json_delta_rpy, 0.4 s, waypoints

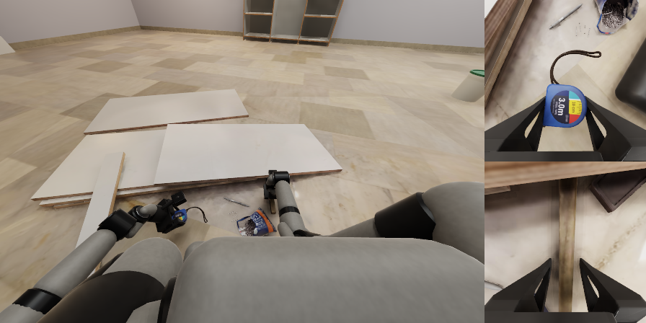R 510 -104 19, 29 0 -96, 1 -100 0, 47. L 338 305 120, 27 -42 -87, -85 -53 0, 60. Base. Camera 63 59 738, 69 -1 -72, 1 -100 2

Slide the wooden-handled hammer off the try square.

{"right": {"position": {"x": 2.3, "y": 0.9, "z": -5.3}, "rotation": {"roll": 0.0, "pitch": -0.2, "yaw": 0.0}}, "left": {"position": {"x": -0.1, "y": -0.1, "z": -0.1}, "grip": 0.21}, "base": {"forward": 0.1, "left": 0.2, "turn_left": 0.0}}
